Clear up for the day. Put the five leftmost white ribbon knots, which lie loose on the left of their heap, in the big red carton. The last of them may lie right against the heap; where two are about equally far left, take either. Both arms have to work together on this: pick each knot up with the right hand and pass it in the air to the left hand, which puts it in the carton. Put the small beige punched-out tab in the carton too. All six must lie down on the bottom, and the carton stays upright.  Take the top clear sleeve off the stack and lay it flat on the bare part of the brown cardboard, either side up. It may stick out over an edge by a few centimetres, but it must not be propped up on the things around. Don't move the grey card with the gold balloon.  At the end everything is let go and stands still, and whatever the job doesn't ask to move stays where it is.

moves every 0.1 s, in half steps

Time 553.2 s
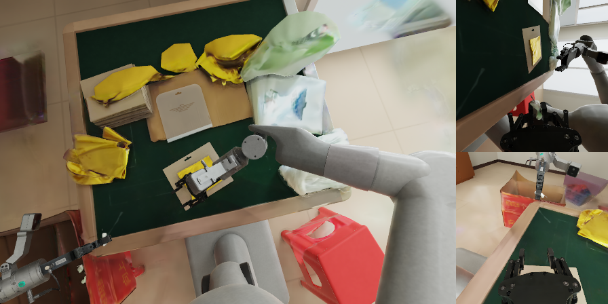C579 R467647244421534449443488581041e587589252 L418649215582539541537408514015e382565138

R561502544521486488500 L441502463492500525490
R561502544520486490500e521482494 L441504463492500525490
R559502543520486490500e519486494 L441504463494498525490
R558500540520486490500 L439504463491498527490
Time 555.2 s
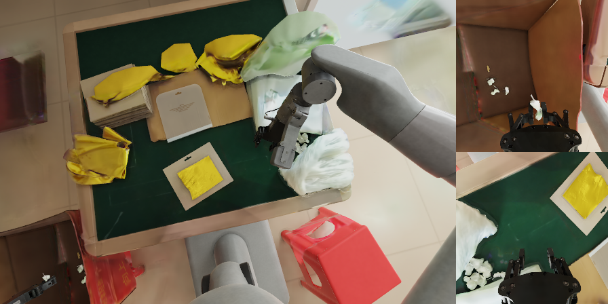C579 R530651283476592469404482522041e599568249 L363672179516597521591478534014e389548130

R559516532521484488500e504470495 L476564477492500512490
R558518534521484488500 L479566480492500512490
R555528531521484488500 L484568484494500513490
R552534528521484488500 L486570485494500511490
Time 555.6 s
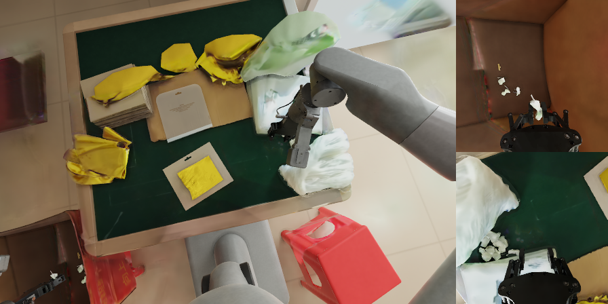C579 R542655291488598482401489508041e600564247 L358685176506599516593489535014e386554133

R548542520518484489500 L490570486492500510490
R546546520518484489500 L490570486492500510490
R541548516516486490500e511510493 L493570489495500509490
R536548512516486490500 L492572487494498511490
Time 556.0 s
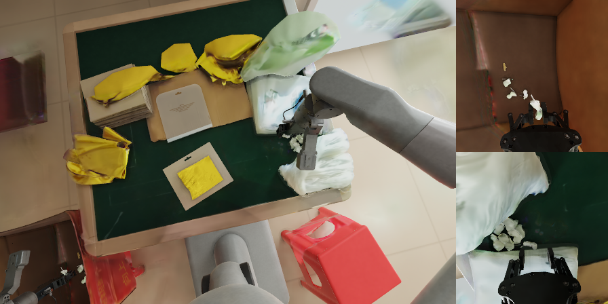C579 R552664296497600495400497495041e603566245 L355698173499599512594497535014e383563137

R520530503508492494500 L492572487494498511490
R504512493 L494572487495500509490
R497502497 L491570489492500510490
L491570489492500510490
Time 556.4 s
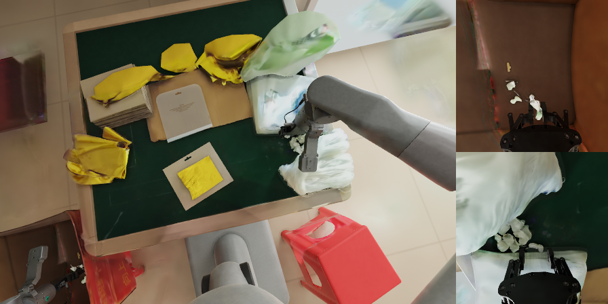C579 R555668297500600499400500492041e604567244 L353714171490599507593507536014e381576142

L493570489494500511490
L492572487494500511490
L494572487494500511490
L492570487494500511490
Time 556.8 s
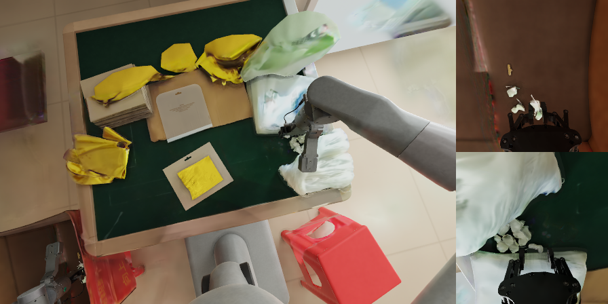C579 R555668296500600499400500492041e604567244 L351728169482598504592516535014e382588147

L494568487492500510490
L492568487492500510490
L494556492496500507490
L494544492496500507490
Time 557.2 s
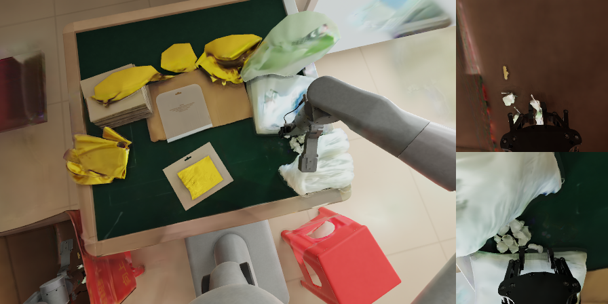C579 R555668296500600499400500492041e604567244 L350739167476597501591522534014e385599151

L496522494499500504537
L501508498499500502537
L499500497499498502530
L499500497500498500511
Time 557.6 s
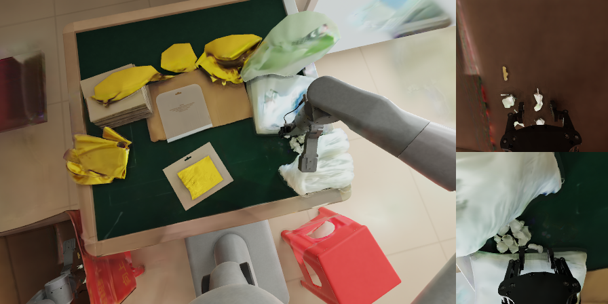C579 R555668296500600499400500492041e604567244 L349742167474597500591524534048e386602152

hold
hold
hold
hold
L500476500
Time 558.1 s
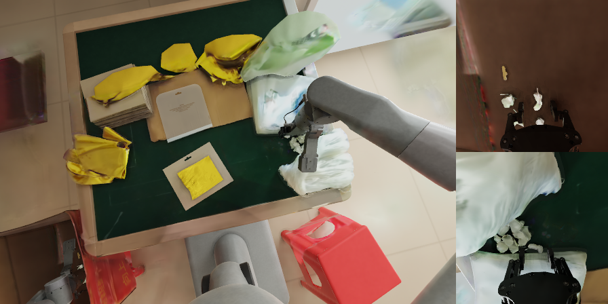C579 R555668296500600499400500492041e604567244 L349742167475597500591524534049e386602152

L500452500
L497460503
L502468507501502496500
L506468508502502494500
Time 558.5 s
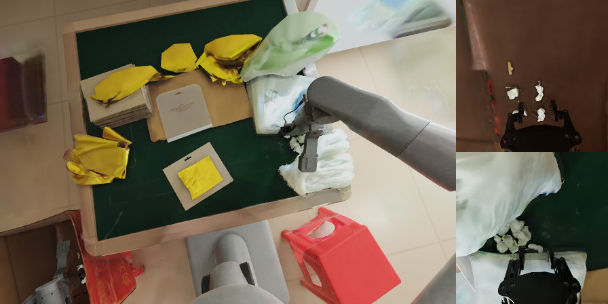C579 R555668296500600499400500492041e604567245 L350735166476597500591523534049e383595150

L502464507504500495500
L504470508
L503478505503500497500
L502482507
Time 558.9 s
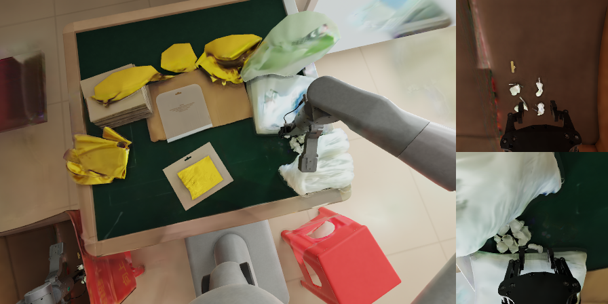C579 R555668296500600499400500492041e604567245 L350728167478598501592520535049e382589147

L501484504
L503486505501500496500
L501486504
L500486506
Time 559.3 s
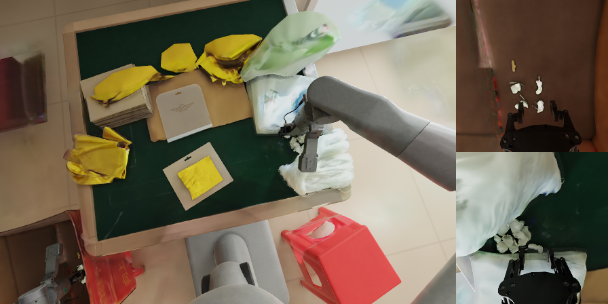C579 R555668296500600499400500492041e604567245 L350725167480598502592518535049e381586146

L503488505
L501494503
hold
hold
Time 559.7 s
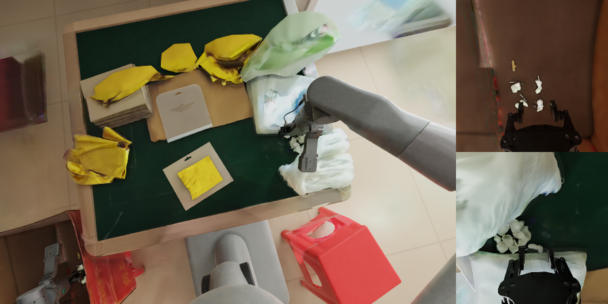C579 R555668296500600499400500492041e604567245 L350724167480598502592518535049e381585146

hold
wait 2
R501504503502500501460
R501508504502500501460
R503512505500500500471
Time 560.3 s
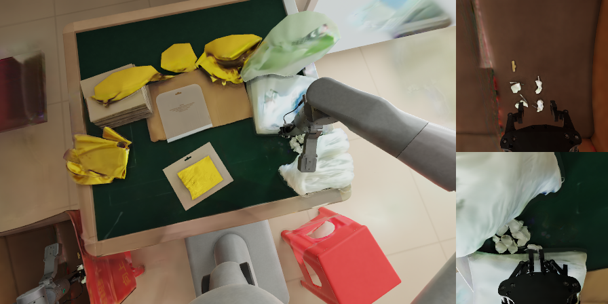C579 R555669297499600500400499492009e604568245 L350724168480598502592518535049e381585146

R502512507501500498491
R501512504
R502512501
R504512501
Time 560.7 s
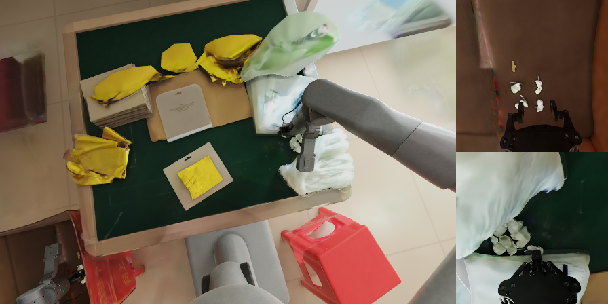C579 R555671298500600500400500492000e602569246 L350724168480598502592518535049e381585146

R502514501
R502512501
R503510499
R504510499
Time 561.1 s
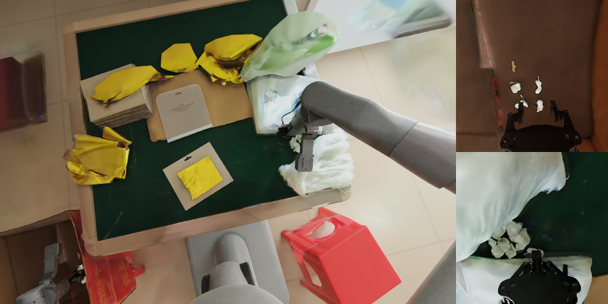C579 R554673298500600500400500492000e602569246 L350724168480598502592518535049e381585146

R504510499
R504510501
R502510501
R503510499
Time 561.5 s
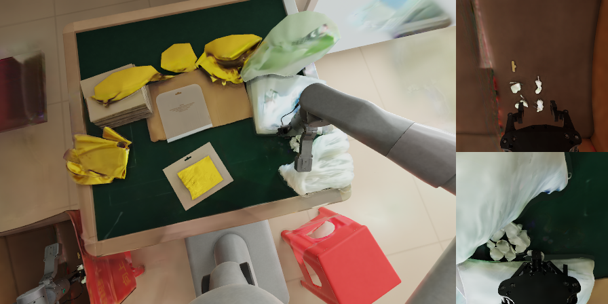C579 R555675298500600500400500492000e602570246 L350724168480598502592518535049e381585146

R504510499
R504510501
R500500500
R500500500
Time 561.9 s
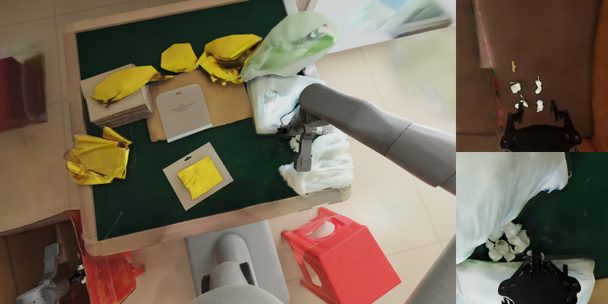C579 R554675298500600500400500492000e601570246 L350724168480598502592518535049e381585146

R501500498
R503500499
R503500499
R501502498
R497502497
R491502497
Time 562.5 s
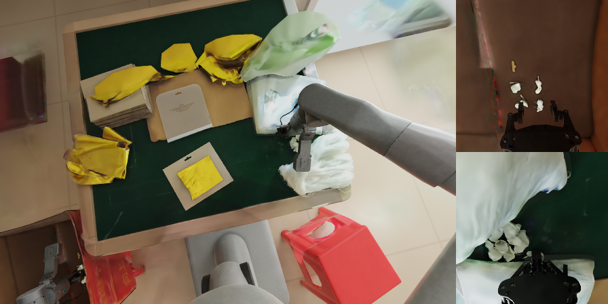C579 R554675298500600500400500492000e601570247 L350724168480598502592518535049e381585146

R483502494
R475502492
R474502489
R472502489
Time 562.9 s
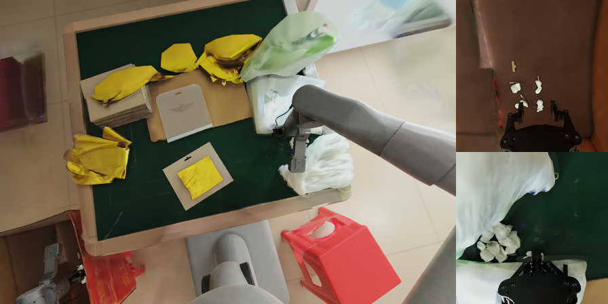C579 R551675297501600500400501492000e600570248 L350724168480598502592518535049e381585146

R480502489
R486502491
R494496494
R497490497
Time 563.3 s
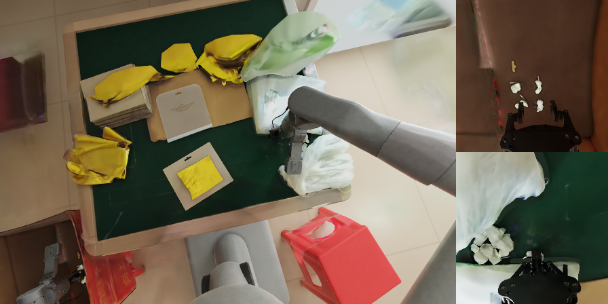C579 R548675296500600500400500492000e599570248 L350724168480598502592518535049e381585146

R500478500499500502540
R501468503502500501540
R501468504502500501540
R499472504502500501521
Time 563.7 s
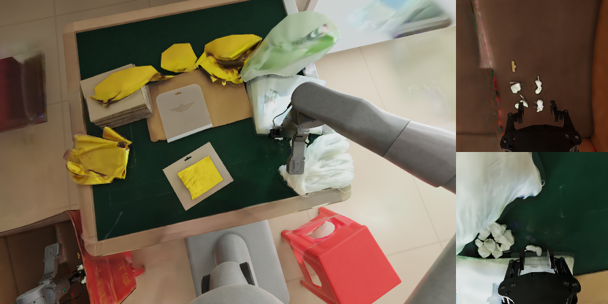C579 R547670295500600500400500491044e600568247 L350724168480598502592518535049e381585146

R503484503500500500509
R501492503
R503498503
R503498505
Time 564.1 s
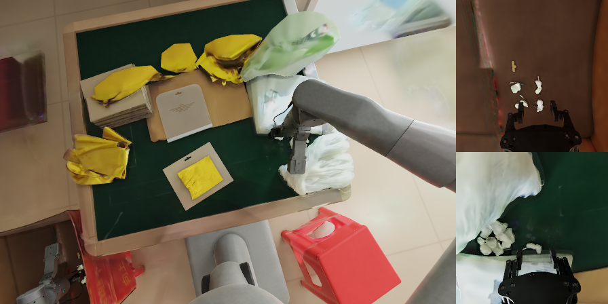C579 R547669295499600499400499491049e600568247 L350724168480598502592518535049e381585146

R503498503
R501498503
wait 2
R502504501503514499500
R504508499503530499500
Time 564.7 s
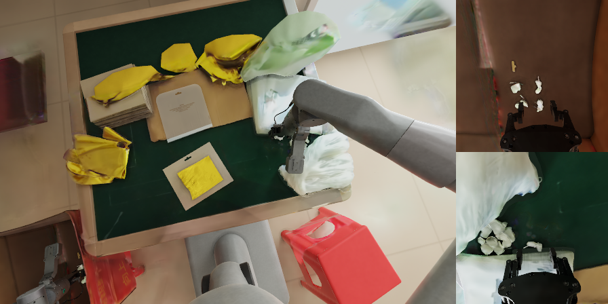C579 R548668296500600501400500495049e600568247 L350724168480598502592518535049e381585146

R504512495500524500500
R504516495498514499500
R503514497498508499500
R503514499
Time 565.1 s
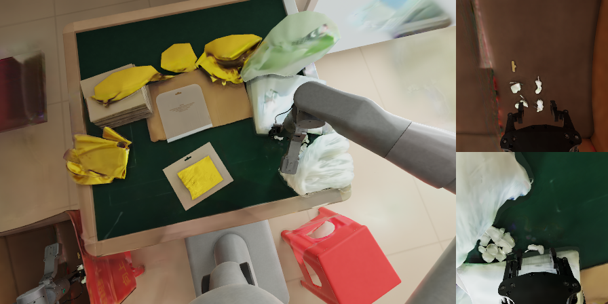C579 R548671296500600501400500508049e601569247 L350724168480598502592518535049e381585146

R501514498
R499514497
R499514497
R499514497
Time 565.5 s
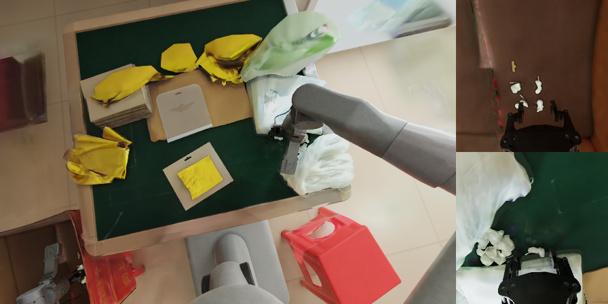C579 R548673296500600501400500509049e600569247 L350724168480598502592518535049e381585146

R501514498
R501512498
R499512497
R499514497
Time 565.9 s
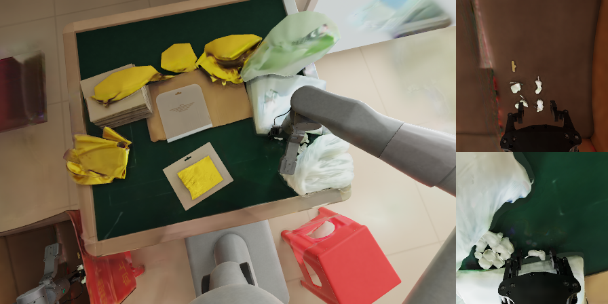C579 R548675296500600501400500509049e600570248 L350724168480598502592518535049e381585146

R501514498
R501514498
R499514497
R499514497
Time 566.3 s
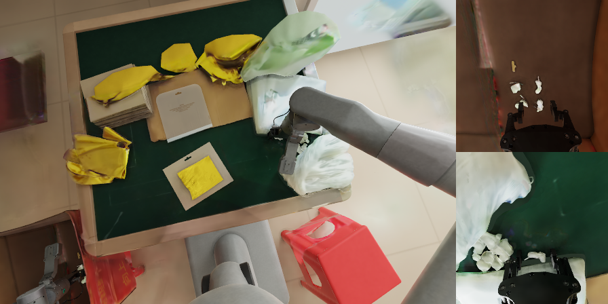C579 R548676296500600501400500508050e599571248 L350724168480598502592518535049e381585146

R500500500
R500500500
hold
hold
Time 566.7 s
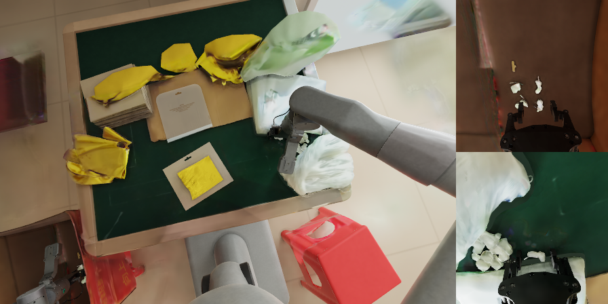C579 R548676297500600501400500509050e599571248 L350724168480598502592518535049e381584146

R501502498500500500460 L501480503501500496500
R501500498500500500460 L504462506503500492500
R499500497500500500461 L502440507505500491500
R500500500500500500474 L506430508506500489500
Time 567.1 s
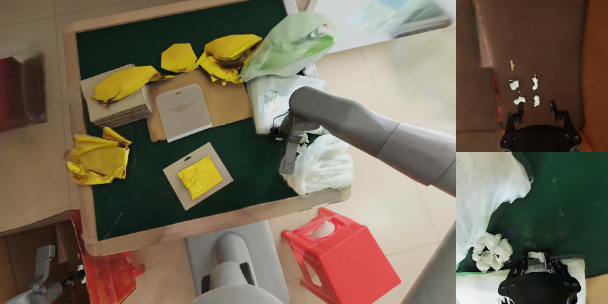C579 R548676296500600501400500508026e599571248 L352716169486599504593512535049e381577143

R500500500500500500474 L503442505505500491500
R500498500500500500474 L504444508505500491500
L508436507506500489500
L501436509505500491500
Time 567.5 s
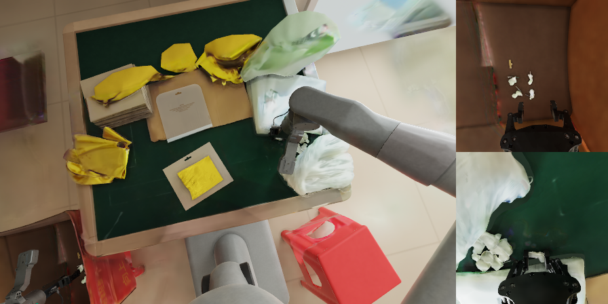C579 R548676296500600501400500509026e599570248 L353703170493599508593503536049e382567139

R500494500 L502436507505500491500
R500490500 L505432510506500489500
R502488501 L502438507505500491500
R500478500 L504438508506500489500
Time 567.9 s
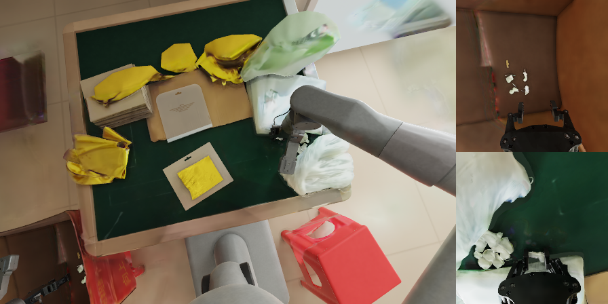C579 R548674296500600500400500509026e599570248 L354691172501599512593494536049e384558135

R499470502 L506432506506500487500
R499470504 L500436506505500491500
R497458501 L503428509506500489500
R496444499 L509414511507500485500
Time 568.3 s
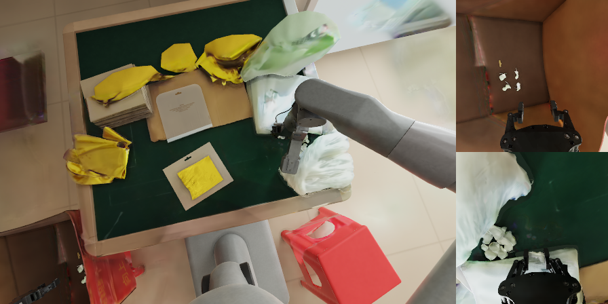C579 R548668296501600500400501509026e601568247 L356679173510598515593485535049e387551132

R490440499 L503406511506500487500
R487446496 L503408509506500487500
R487464496 L502434507505500491500
R490480499 L499462504504500495500
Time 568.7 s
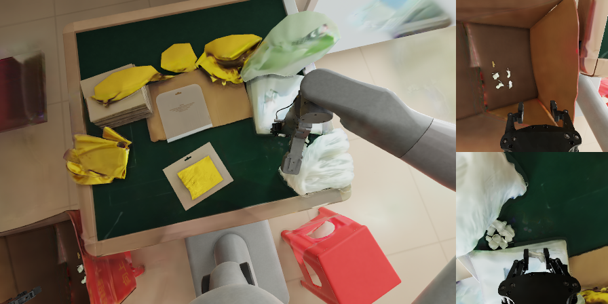C579 R546658295500600500400500508026e602564245 L358661175519596520591475534049e392543129

R494488498 L499478502
R495490496e496476501 L498484499501498498500
R496492499e493474502 L500486500
R496492501 L499486502501500498500
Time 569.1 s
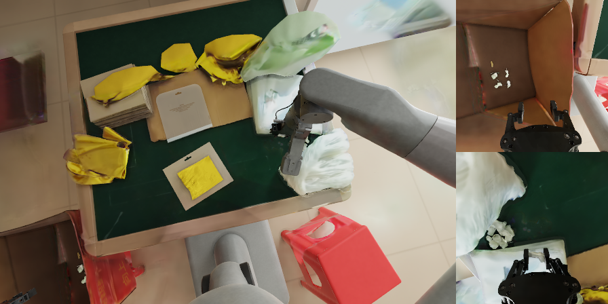C579 R545657294500600500400500509026e602561246 L358658176521596521590473534049e393542129

R494492498 L501486503
R495494496 L500488500501500498500
R496496499 L501490498
Re493484502 L499496497
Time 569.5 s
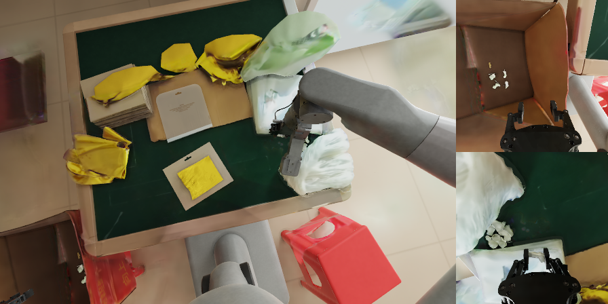C579 R544656293500600500400500509026e601560246 L358655176522595522590472533049e393541129

Re495484503
hold
hold
hold
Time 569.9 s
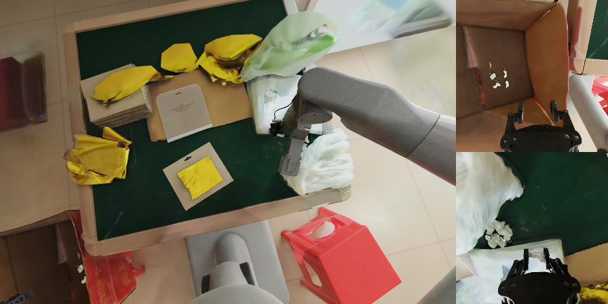C579 R544656294500600501400500508026e601559246 L358655176522595522590472534049e393541129

hold
hold
hold
hold
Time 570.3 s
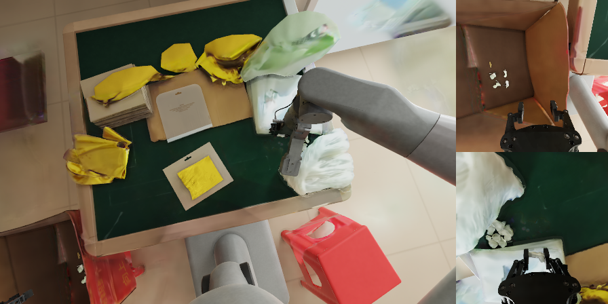C579 R544656294500600501400500509026e601559246 L358655176522595522590472534049e393541129

hold
hold
R478490482492506506490 L517498512503500491521
R458482467483512513490 L536496525506500483521
R451478465480514515490 L544496533506500481515
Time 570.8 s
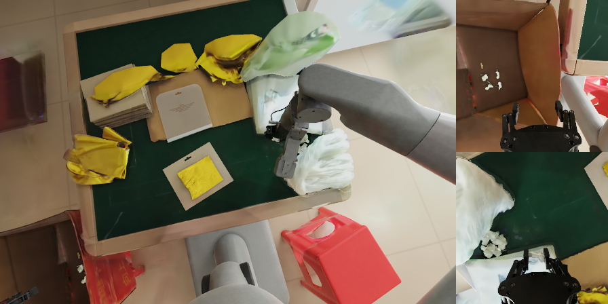C579 R538653289494599492401495515026e600558246 L362655178529593524587464533068e392542129

R451478465480516515490 L547496535506500481500
R447480463479514514490 L549496535507502479500
R447482463479514514490e482488511 L550496533507502479500
R445488463479516514490e482488511 L547496535508500482500
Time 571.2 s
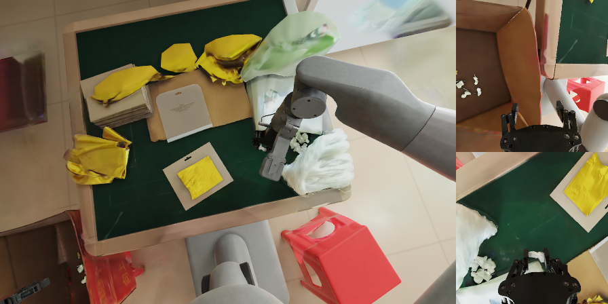C579 R528650281482596479404488525026e598557248 L371654184540587527582452531070e391544130

R446488465479516514490 L547494535508500482500e493522496
R444490465478514516490 L551494536507502479500e491526497
R443492462478516516490 L549494535507502479500
R443494462478516516490 L547494535507500479500
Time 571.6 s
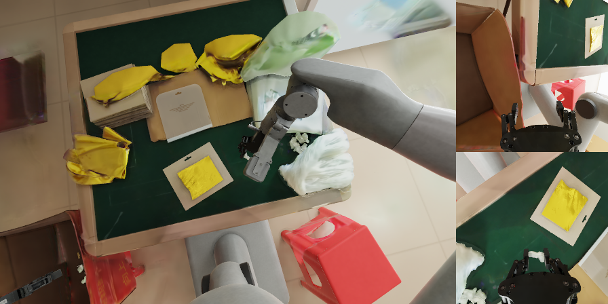C579 R516647274469589467410482539026e595558250 L381653191552580530575440528070e389548130

R441496461478514516490 L547492537509500480500
R441500461478514516490 L549494535509500480500
R441500463478516516490 L549494535507500479500
R441502463477516513490 L550494533507502479500
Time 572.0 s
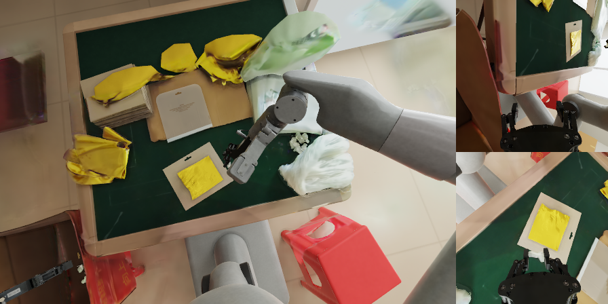C579 R502646265453577457418479554026e593562251 L391651198564568535564427524070e387553132

R441502461477514513490 L549494535509502480500
R441504461478514516490 L549494535509500480500
R441504461478514516490 L550494533507500479500
R440504459476514515490 L551494532507502479500
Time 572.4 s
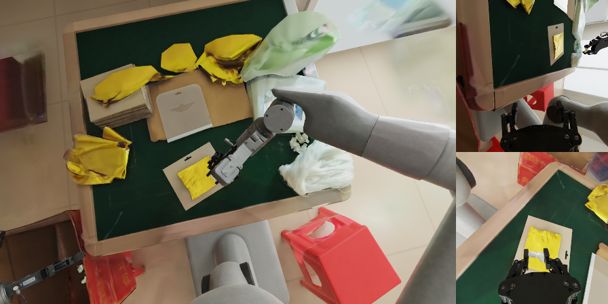C579 R490646258440563452427480565026e591567253 L401650205573557538553418520070e385557134

R439502461476514515490 L550492533507502479500
R439504461476516515490 L550492533507500479500
R439504461478516516490e493552502 L550494533507500479500
R440504459478514516490e494556500 L550494533507502479500
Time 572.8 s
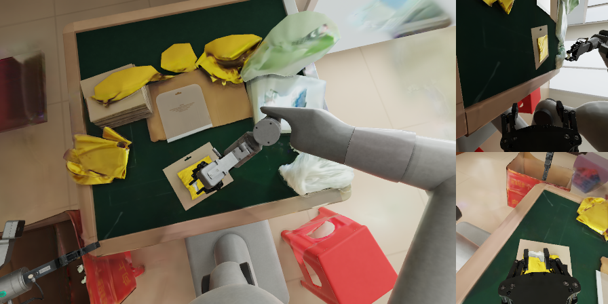C579 R478646252429550451436483575026e589573254 L409649211580545540542411516070e383562137

R440502459476514515490 L550494533507502479500
R440502459476514515490 L548494533507500479500
R440502459475514517490 L548494533507500479500
R441502457475514517490 L547494530507500479500
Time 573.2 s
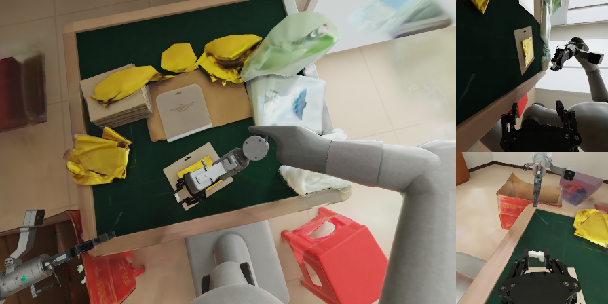C579 R466645244419533452446489584026e585582255 L419647217586531541529405512070e381569140

R440504459476514515490 L547494530507500479500
R439502461476514515490e478564489 L549494531507500479500
R441502463478514516490e480568485 L549496531506500481500
R466502476486510510490 L530498518504500489500
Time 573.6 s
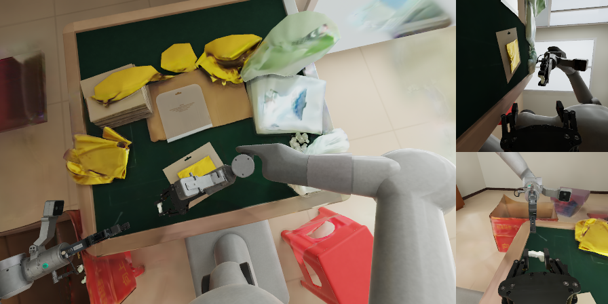C579 R453645237411516457456498590026e581594253 L429646224589516542515401507070e380576144

R471502480495504503490 L525500513
R465500484 L525500515501500498500
R465498478 L531496515
R475500485 L523496514503500497500
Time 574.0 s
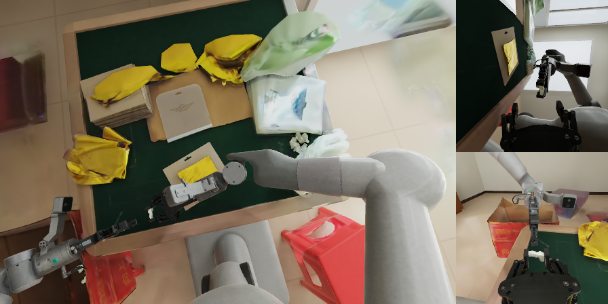C579 R447645233410514458458499591026e576597254 L434646226590514542513401506070e380579146

R480502491 L518496510
R482502492 L514498509
R484500492 L513498506
R487500496 L513498506
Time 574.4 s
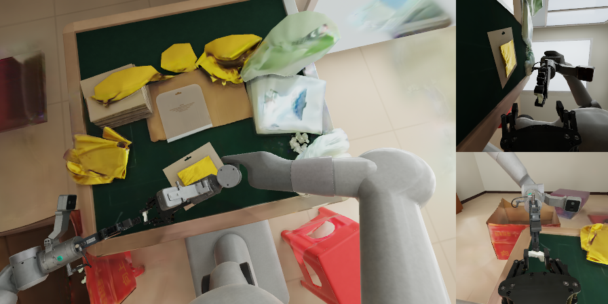C579 R443645231410514458458499591026e573598254 L436646227590513542512401506070e380579146

R489500496e493514496 L513498506
R489502496e493514496 L512498508
R487500494 L510498508
R491500495 L507498504
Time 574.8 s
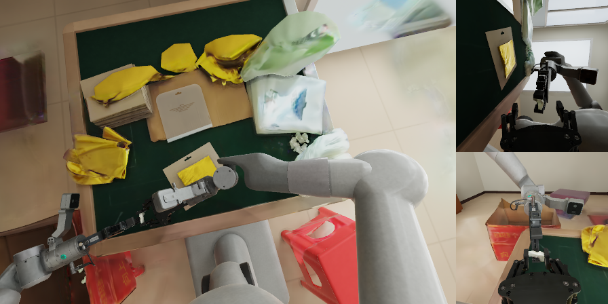C579 R441645230410514458458499591026e572600254 L438646228590513542512401506070e380580146

L505496504
L503498503
hold
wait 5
L508500501497502501500
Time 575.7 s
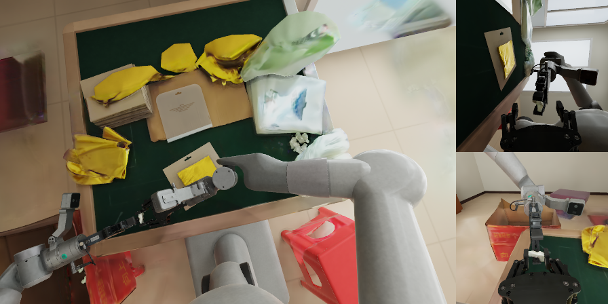C579 R440645230410514458458499591026e572600254 L439646229590514542512401506070e380580147

L515500501
L520498504500502500464
L520500509500500500464
L515500507500500500460
